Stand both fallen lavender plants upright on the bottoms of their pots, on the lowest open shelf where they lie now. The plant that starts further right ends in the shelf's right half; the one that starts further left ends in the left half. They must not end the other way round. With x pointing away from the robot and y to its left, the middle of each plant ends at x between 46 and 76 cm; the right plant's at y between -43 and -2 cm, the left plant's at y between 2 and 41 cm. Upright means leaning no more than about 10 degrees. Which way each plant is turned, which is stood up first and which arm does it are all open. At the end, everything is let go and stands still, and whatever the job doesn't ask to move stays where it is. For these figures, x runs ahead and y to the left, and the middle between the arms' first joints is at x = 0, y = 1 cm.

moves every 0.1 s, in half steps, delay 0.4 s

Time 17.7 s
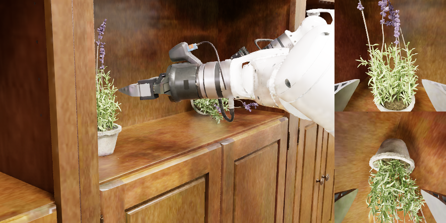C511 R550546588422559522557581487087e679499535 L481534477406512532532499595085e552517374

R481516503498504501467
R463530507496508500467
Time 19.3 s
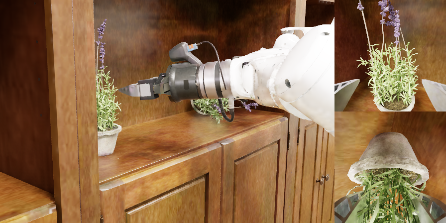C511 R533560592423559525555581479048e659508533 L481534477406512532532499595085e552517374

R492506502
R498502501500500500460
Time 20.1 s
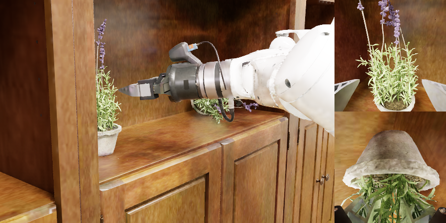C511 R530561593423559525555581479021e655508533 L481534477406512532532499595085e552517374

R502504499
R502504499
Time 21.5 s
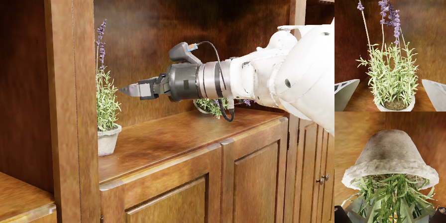C511 R532559592425562524553577464021e655509533 L481534477406512532532499595085e552517374

R494466487470520512490
R496470487470520512490
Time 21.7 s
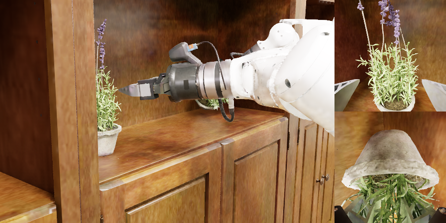C511 R532555591425563522547574451021e656509532 L481534477406512532532499595085e552517374

R496470487470522512490
R496472487470522512490e484528472
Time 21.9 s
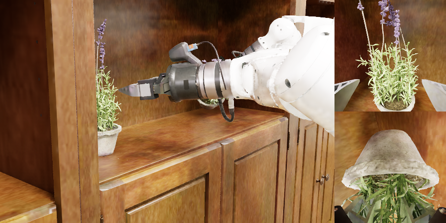C511 R532553590425563521542569441021e656510532 L481534477406512532532499595085e552517374

R495472485470520512490e479532466
R496474487469522513490
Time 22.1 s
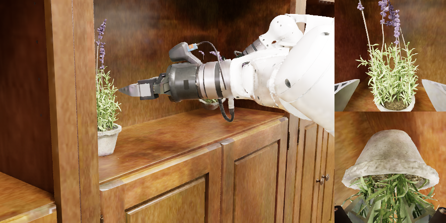C511 R533551587425563519533561428021e656511530 L481534477406512532532499595085e552517374

R496474491469522513490
R496482491470522512490
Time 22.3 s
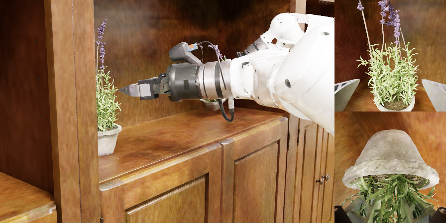C511 R533551585425563518525553419021e655514528 L481534477406512532532499595085e552517374

R496488493470522511490e469528460
R496494493470522511490e462530454
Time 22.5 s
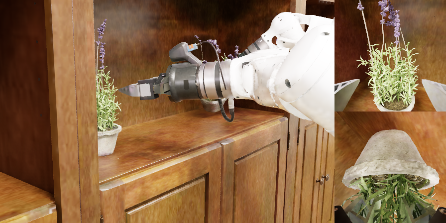C511 R533550583424563516517544412021e653517524 L481534477406512532532499595085e552517374

R496496497470522512490
R497494504484514508490
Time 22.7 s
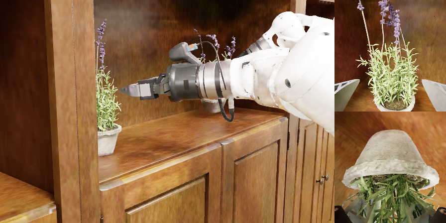C511 R533550581423562515509533406021e652519522 L481534477406512532532499595085e552517374

R496494506492508506490
R497496508492508506490e476508478
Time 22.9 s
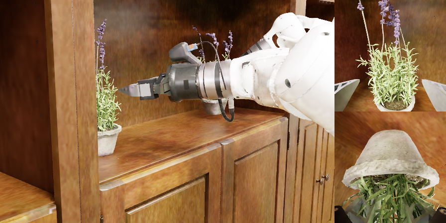C511 R533551580423562513501522402021e649522518 L481534477406512532532499595085e552517374

R498502505489510505490e472510476
R496500504487510506490
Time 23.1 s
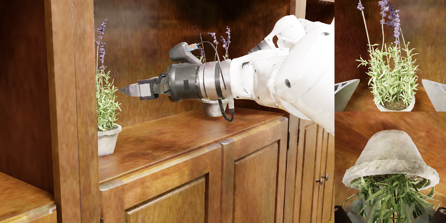C511 R533552579422561512494512401021e647524514 L481534477406512532532499595085e552517374

R497502508489510505490
R497498508494506505490
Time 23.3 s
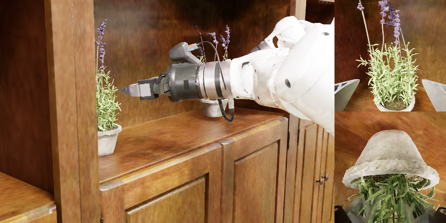C511 R533552579422561512491509401021e646524513 L481534477406512532532499595085e552517374

R496490506
R497486508e489500496
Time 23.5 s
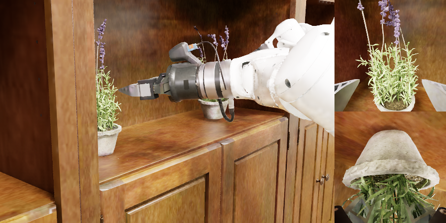C511 R533554578421560512488504401021e644526510 L481534477406512532532499595085e552517374

R497486508e489500496
R497486508
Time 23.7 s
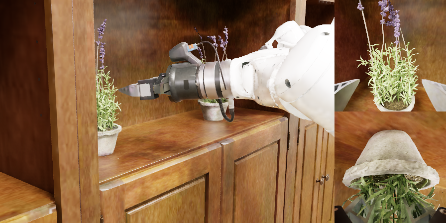C511 R533555578421560512485500401021e643526509 L481534477406512532532499595085e552517374

R497486508
R497490508
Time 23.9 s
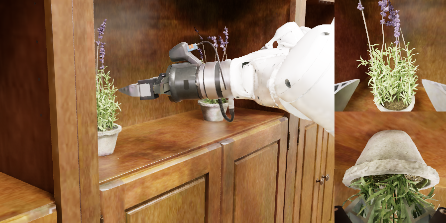C511 R533555578421560511485499401021e643526509 L481534477406512532532499595085e552517374

R497492504
R499496503
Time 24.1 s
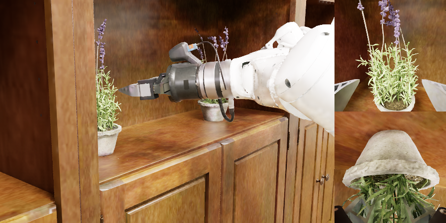C511 R533555578421560511485499401021e642526508 L481534477406512532532499595085e552517374

hold
hold
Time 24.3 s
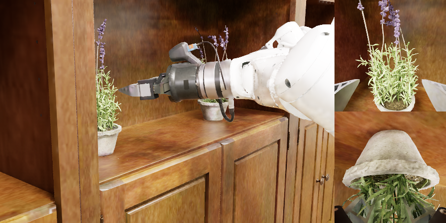C511 R533555579420559511485499401021e642526508 L481534477406512532532499595085e552517374

hold
hold
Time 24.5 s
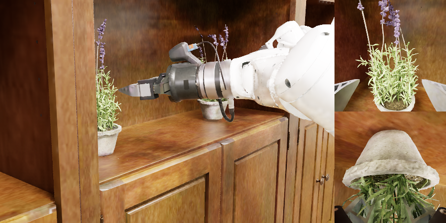C511 R533554579420559512485499401021e642526509 L481534477406512532532499595085e552517374

R500504500
R500510500
R502514499
R502518499
R502516499
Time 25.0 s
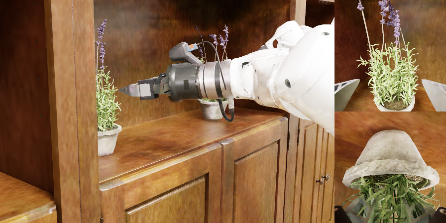C511 R533554579420559512485500401021e641526509 L481534477406512532532499595085e552517374

R502516499
R500500500
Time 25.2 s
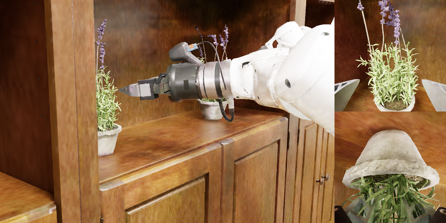C511 R533554579420559512485500401021e641526508 L481534477406512532532499595085e552517374

R500500500500500500490
hold
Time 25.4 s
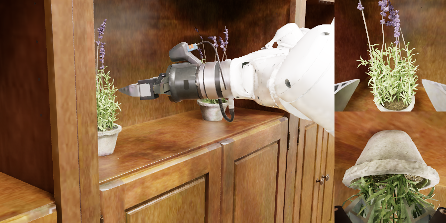C511 R533555580420559512485500401021e641526508 L481534477406512532532499595085e552517374

hold
hold
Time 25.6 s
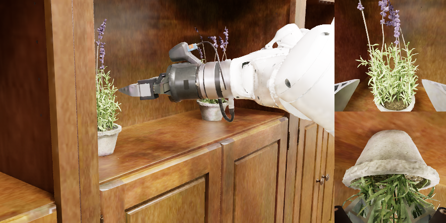C511 R533555580419558512485500401021e641526508 L481534477406512532532499595085e552517374

R500502500500500500531
R500502500500500500531
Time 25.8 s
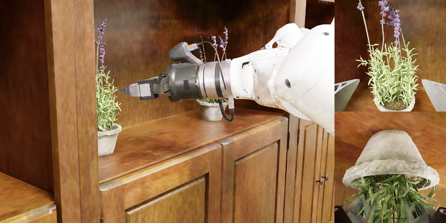C511 R533555580420558512485500401021e641526508 L481534477406512532532499595085e552517374

R502502499500500500525
R502504499500500500506
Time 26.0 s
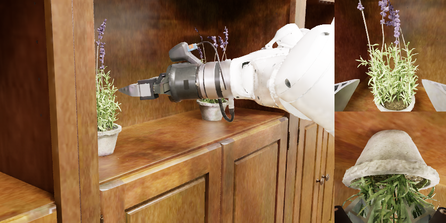C511 R533555580419558512485500401021e641526508 L481534477406512532532499595085e552517374

hold
hold
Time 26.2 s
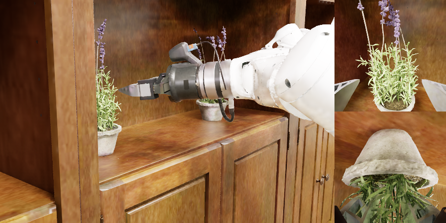C511 R532555580419558512485500401036e641526508 L481534477406512532532499595085e552517374

hold
R535478489500500500535
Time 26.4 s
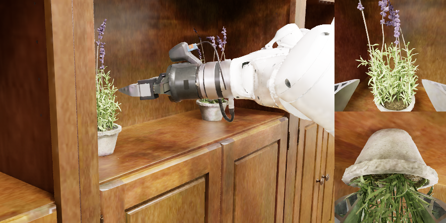C511 R533555580419558512485500401051e641526508 L481534477406512532532499595085e552517374

R568452480500500500535
R583434479502500499521
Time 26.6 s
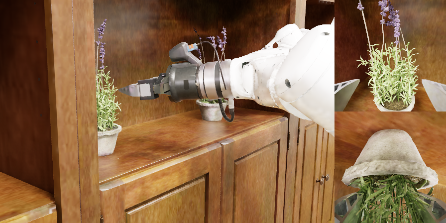C511 R533555580419558512485500401051e641526508 L481534477406512532532499595085e552517374

R581430478
R580434476e549508482
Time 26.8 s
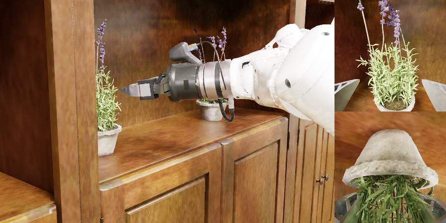C511 R534555579419558512485500401058e643527508 L481534477406512532532499595085e552517374

R581434478e547504483
R546458489
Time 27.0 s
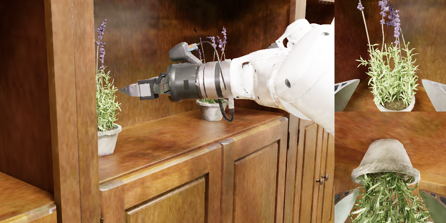C511 R542550576420558512485499401083e649528506 L481534477406512532532499595085e552517374

R513484498
R500498496
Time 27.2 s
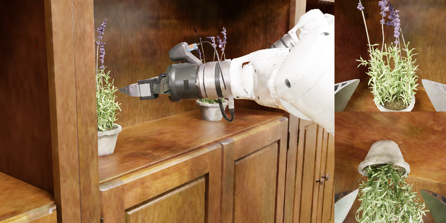C511 R550544574420559511485499401085e655529505 L481534477406512532532499595085e552517374

hold
hold
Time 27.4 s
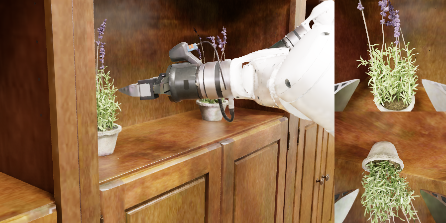C511 R557538572420558512485500401085e659529504 L481534477406512532532499595085e552517374

hold
hold
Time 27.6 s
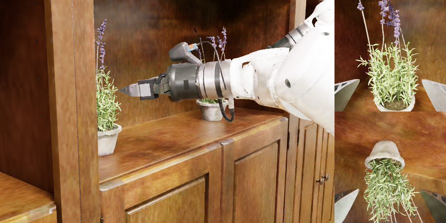C511 R558537572420558512485500401085e660529504 L481534477406512532532499595085e552517374

hold
hold
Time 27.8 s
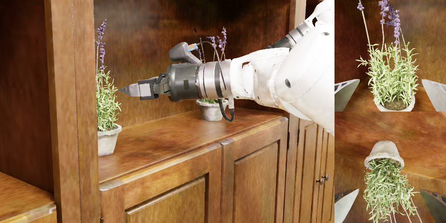C511 R558537572420558512485500401085e660529504 L481534477406512532532499595085e552517374

hold
hold
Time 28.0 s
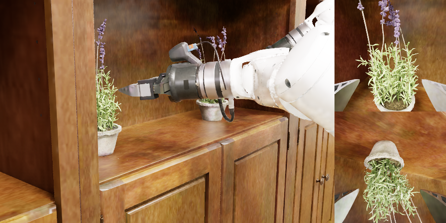C511 R558537572420558512485500401085e660529504 L481534477406512532532499595085e552517374

hold
hold
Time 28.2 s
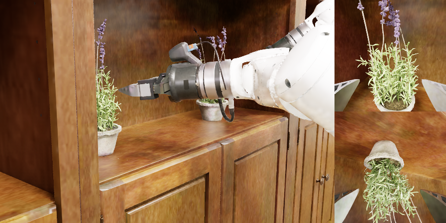C511 R558537572420558512485500401085e660529504 L481534477406512532532499595085e552517374

hold
hold
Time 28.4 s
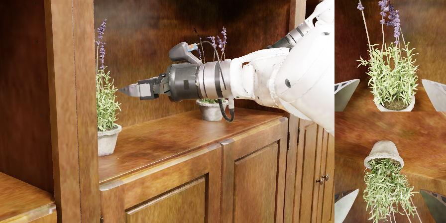C511 R558537572420558512485500401085e660529503 L481534477406512532532499595085e552517374

hold
hold
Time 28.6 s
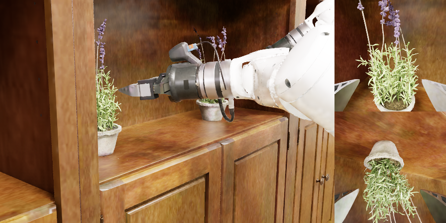C511 R558537572420558512485500401085e660529503 L481534477406512532532499595085e552517374

done
